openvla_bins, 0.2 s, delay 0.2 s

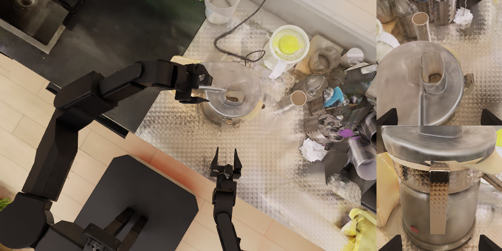R 136 91 1155, 10 -94 34, 100 10 -1, 59. L 56 -108 971, 76 16 63, -15 99 -6, 65. Camera 1392, 0 -9 -100

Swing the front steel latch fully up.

128 128 128 128 128 128 153 128 128 128 128 128 128 168
